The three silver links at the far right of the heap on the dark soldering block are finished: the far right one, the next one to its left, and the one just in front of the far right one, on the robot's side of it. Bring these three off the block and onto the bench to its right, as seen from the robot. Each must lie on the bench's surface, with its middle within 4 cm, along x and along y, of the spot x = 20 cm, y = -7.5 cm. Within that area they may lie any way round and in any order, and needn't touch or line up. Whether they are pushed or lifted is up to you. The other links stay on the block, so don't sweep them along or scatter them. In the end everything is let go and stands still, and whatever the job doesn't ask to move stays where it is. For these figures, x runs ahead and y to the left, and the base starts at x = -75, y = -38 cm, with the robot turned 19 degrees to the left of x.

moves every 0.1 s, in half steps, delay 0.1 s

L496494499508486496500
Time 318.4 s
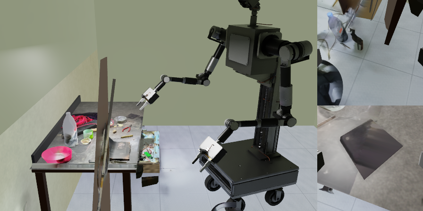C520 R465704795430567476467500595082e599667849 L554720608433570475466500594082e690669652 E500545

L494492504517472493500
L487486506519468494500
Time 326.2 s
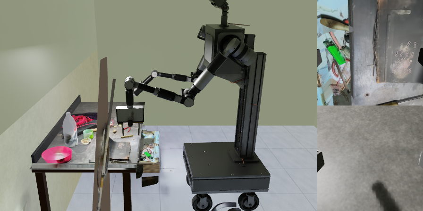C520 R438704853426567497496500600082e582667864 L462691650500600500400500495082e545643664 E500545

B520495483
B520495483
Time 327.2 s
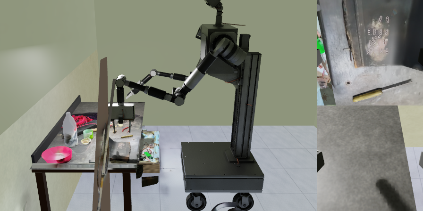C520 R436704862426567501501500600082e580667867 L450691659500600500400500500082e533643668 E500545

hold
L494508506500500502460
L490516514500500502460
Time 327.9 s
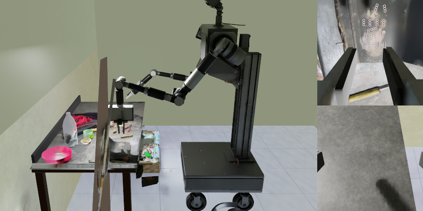C520 R436704862426567501501500600082e580667867 L447695663499600500400499499020e533643668 E500545

L492522512
L490522514
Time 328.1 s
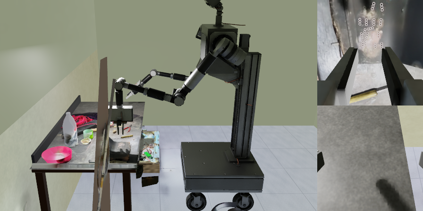C520 R436704862426567501501500600082e580667867 L446698663499600500400499499019e533643667 E500545

L490522514
L494514510e500502486
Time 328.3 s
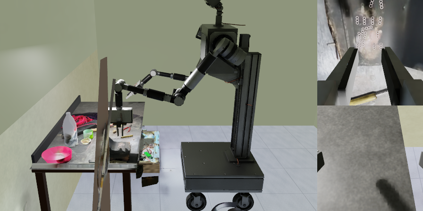C520 R436704862426567501501500600082e580667867 L445701665499600500400499499019e533643667 E500545

L496514508500498502500e502504480
L494518502
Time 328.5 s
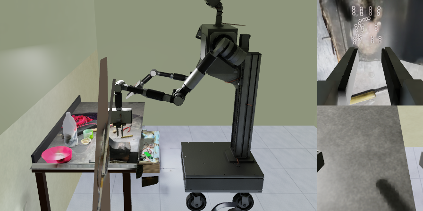C520 R436704862426567501501500600082e580667867 L444702667498600500400498498019e533643666 E500545

L496520504
L496516506
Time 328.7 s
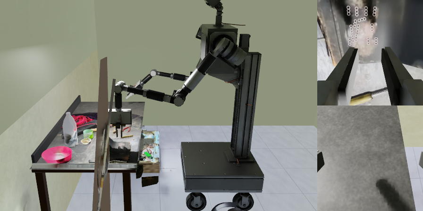C520 R436704862426567501501500600082e580667867 L444704667498600500400498498019e533643666 E500545

L496516506
L496514506
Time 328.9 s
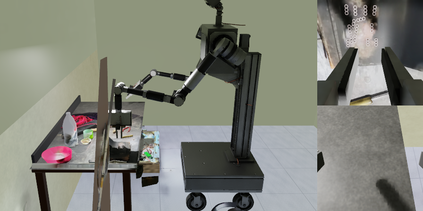C520 R436704862426567501501500600082e580667867 L444706667498600500400498498019e533643666 E500545

L498512506e500500484
L498510504e500502482
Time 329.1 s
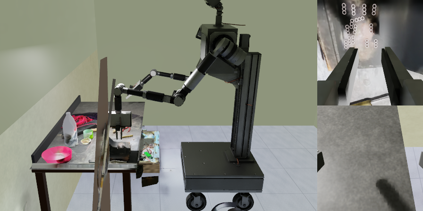C520 R436704862426567501501500600082e580667867 L443707669498600501400498498019e532643665 E500545

L498510500
L498508500
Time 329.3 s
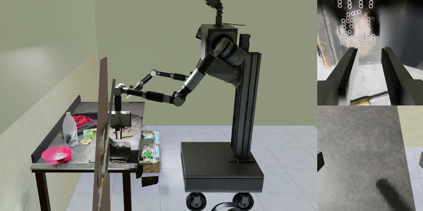C520 R436704862426567501501500600082e580667867 L443708669498600500400498498019e532643664 E500545

L498508500502498502500
L500508502
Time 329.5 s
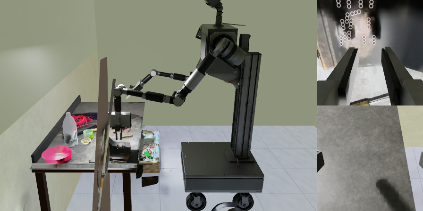C520 R436704862426567501501500600082e580667867 L443709669498600500400498498019e532643664 E500545

L502510502
L500508500e498498486
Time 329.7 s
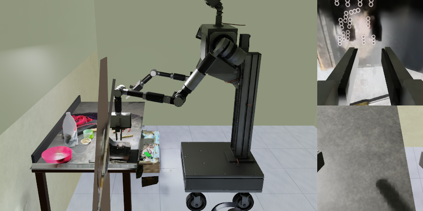C520 R436704862426567501501500600082e580667867 L443710669497600501400497498019e533643663 E500545

L498506500e498498484
L498508498
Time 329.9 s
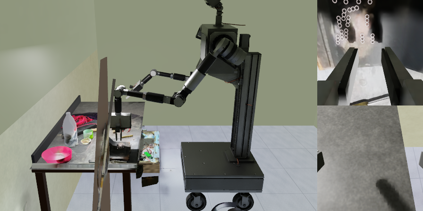C520 R436704862426567501501500600082e580667867 L442710669497600501400497497019e533643662 E500545

L500508502
L500508500
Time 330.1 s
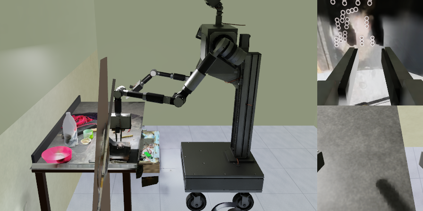C520 R436704862426567501501500600082e580667867 L442711669497600501400497497019e533643662 E500545

L500510500
L500510500
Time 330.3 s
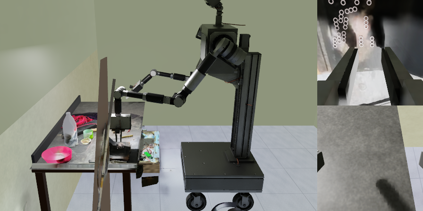C520 R436704862426567501501500600082e580667867 L442712669497600501400497497019e533643662 E500545

L500506502
hold
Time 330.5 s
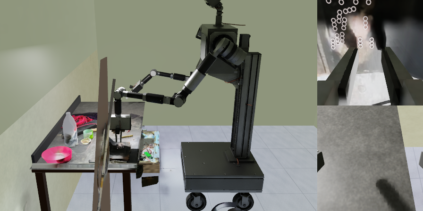C520 R436704862426567501501500600082e580667867 L442713669497600501400497497019e533643662 E500545

Le500500490
Le500500488
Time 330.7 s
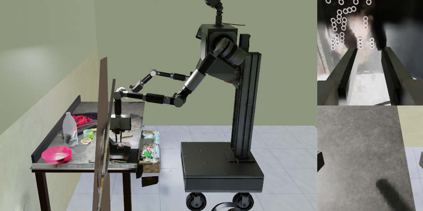C520 R436704862426567501501500600082e580667867 L442713670497600501400497497019e533643661 E500545

hold
hold
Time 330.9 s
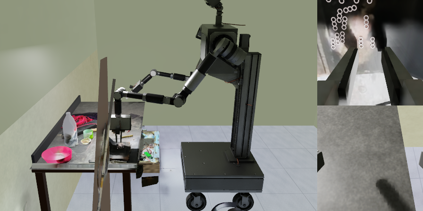C520 R436704862426567501501500600082e580667867 L442713669497600501400497497019e533643661 E500545

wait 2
L500502498
L502506496
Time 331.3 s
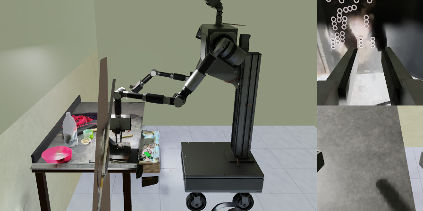C520 R436704862426567501501500600082e580667867 L442713669497600501400497497019e533643661 E500545

L502508496
L502508496
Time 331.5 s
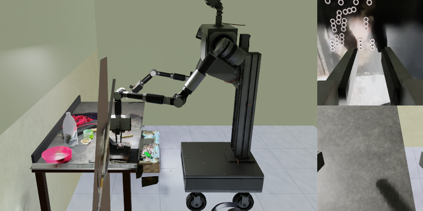C520 R436704862426567501501500600082e580667867 L442714669497600501400497497019e533644660 E500545

L502506496
L500504498
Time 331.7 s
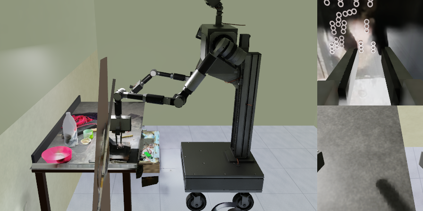C520 R436704862426567501501500600082e580667867 L443715669497600501400497497019e533644660 E500545

L500506500
L500506500
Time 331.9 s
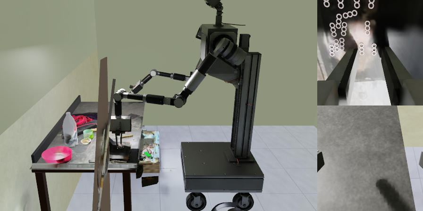C520 R436704862426567501501500600082e580667867 L443715669497600501400497497019e533644660 E500545

hold
hold
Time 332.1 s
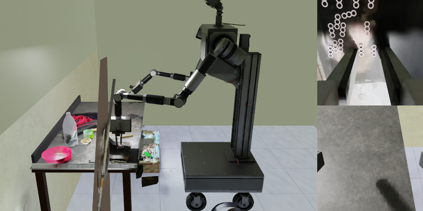C520 R436704862426567501501500600082e580667867 L443716669497600501400497497019e533644660 E500545

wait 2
L500500500500500500495
L500500500500500500495
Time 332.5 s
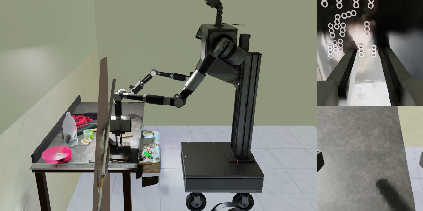C520 R436704862426567501501500600082e580667867 L443716668497600501400497497016e533644660 E500545

L500500500500500500495
L500500500500500500495
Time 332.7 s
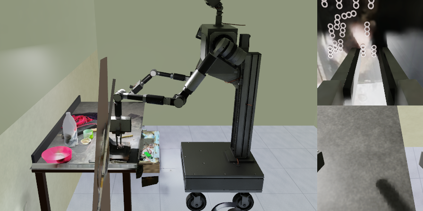C520 R436704862426567501501500600082e580667867 L443716669497600501400497497013e533644660 E500545

L500500500500500500495
L500500500500500500495
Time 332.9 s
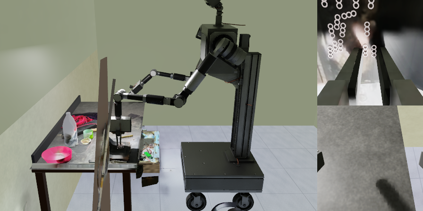C520 R436704862426567501501500600082e580667867 L443716668497600501400497497008e533644660 E500545

L500500500500500500495
L500500500500500500495
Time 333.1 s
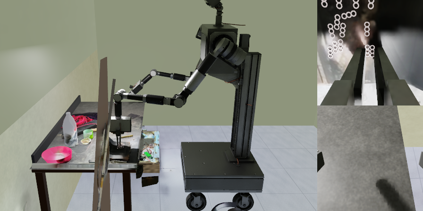C520 R436704862426567501501500600082e580667867 L443716668497600501400497497006e533644660 E500545

L500500500500500500495
L500500500500500500495
L500500500500500500509
L500488502
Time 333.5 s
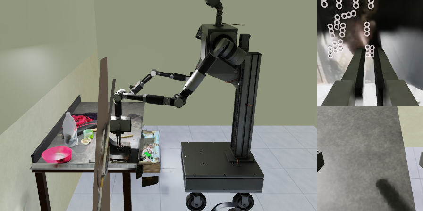C520 R436704862426567501501500600082e580667867 L443716668497600501400497497006e533644660 E500545

L500476502
L500476502
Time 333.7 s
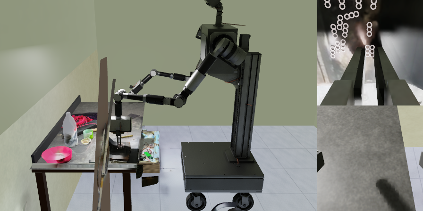C520 R436704862426567501501500600082e580667867 L443714668498600501400498497006e533644660 E500545

L500490502
hold
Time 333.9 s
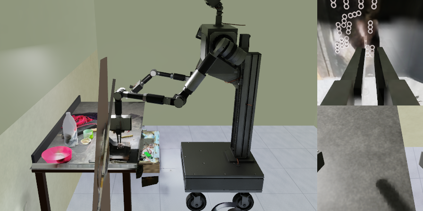C520 R436704862426567501501500600082e580667867 L443713669498600501400498497006e533644660 E500545

hold
hold
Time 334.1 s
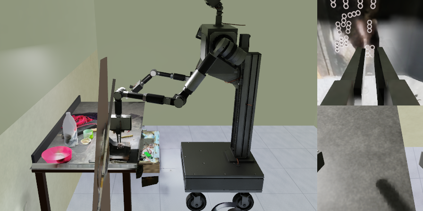C520 R436704862426567501501500600082e580667867 L443713669498600501400498497006e533644660 E500545

L496498512
L494496522
L494496528
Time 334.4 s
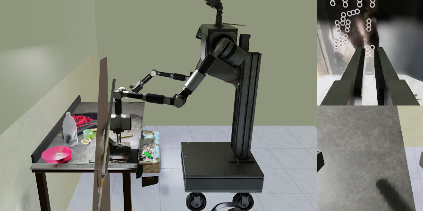C520 R436704862426567501501500600082e580667867 L443713670498600501400498497006e532643661 E500545

L496498520
L490498518
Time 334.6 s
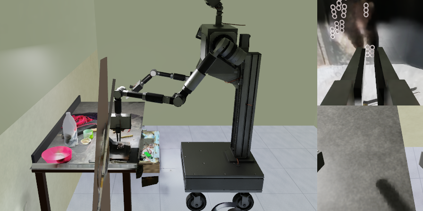C520 R436704862426567501501500600082e580667867 L442712673498600501400498497006e532643662 E500545

L486500522
L484498524
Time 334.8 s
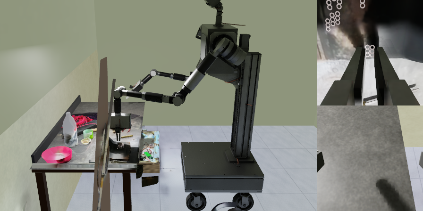C520 R436704862426567501501500600082e580667867 L441712675498600501400498497006e530641663 E500545

L484498524e482482500
L482496524e480480498
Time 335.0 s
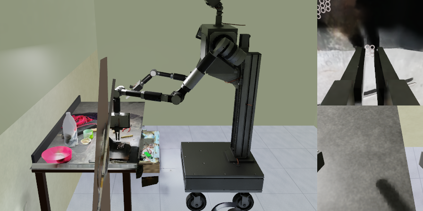C520 R436704862426567501501500600082e580667867 L439712678498600501400498497006e529639664 E500545

L488498514
L488500508
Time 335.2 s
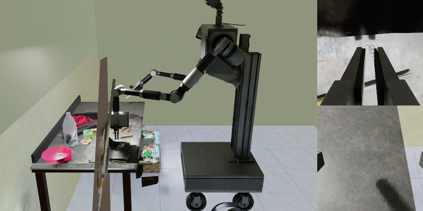C520 R436704862426567501501500600082e580667867 L438712679497600501400497497006e527638664 E500545

L486504510
L484504512
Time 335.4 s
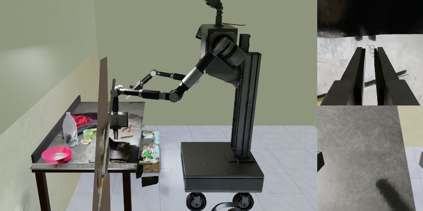C520 R436704862426567501501500600082e580667867 L436713680498600500400498497006e526636665 E500545

L484504510
L486502508
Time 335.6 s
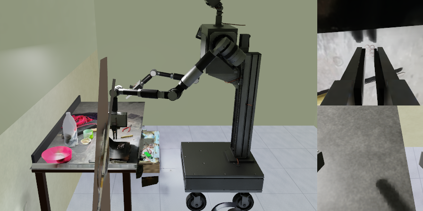C520 R436704862426567501501500600082e580667867 L435714681498600500400498497006e524634666 E500545

L488502508
L488502508e486482494
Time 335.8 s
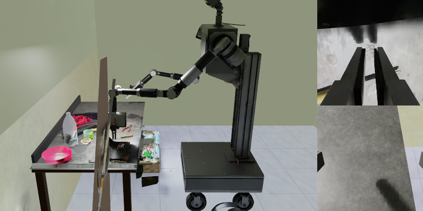C520 R436704862426567501501500600082e580667867 L433714682498600500400498497006e522632666 E500545

L490502506e486482492
L490500502
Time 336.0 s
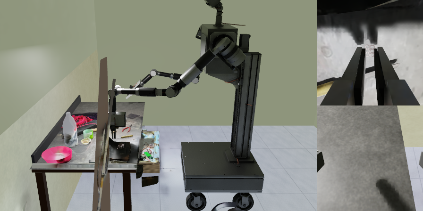C520 R436704862426567501501500600082e580667867 L432714684497600501400498497006e521630666 E500545

L494504502
L498506502
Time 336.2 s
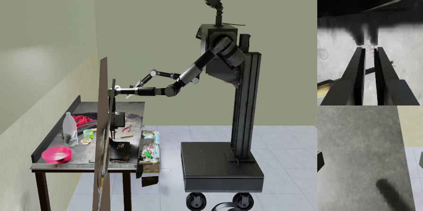C520 R436704862426567501501500600082e580667867 L431714683497600500400497497006e520629666 E500545

L500508500
L498508500
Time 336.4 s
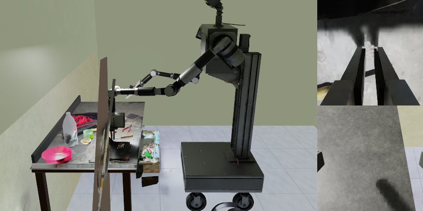C520 R436704862426567501501500600082e580667867 L431715683498600500400498497006e520629666 E500545

L498508500
L498508500
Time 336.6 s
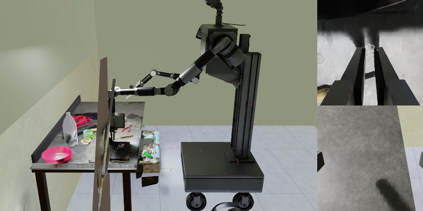C520 R436704862426567501501500600082e580667867 L431716683497600500400498497006e519628666 E500545

L500508500
L498508500e496494490
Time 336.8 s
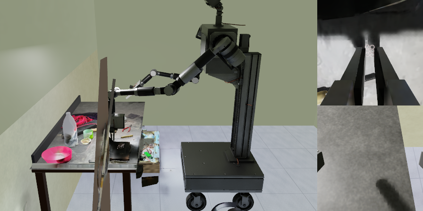C520 R436704862426567501501500600082e580667867 L431717683497600500400498497006e519628666 E500545

L498508502e494494490
L498506498
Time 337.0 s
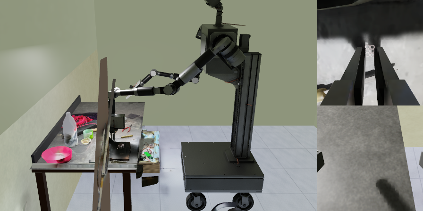C520 R436704862426567501501500600082e580667867 L431718684498600501400498497006e519627666 E500545

L500508500
L500504500500500500514
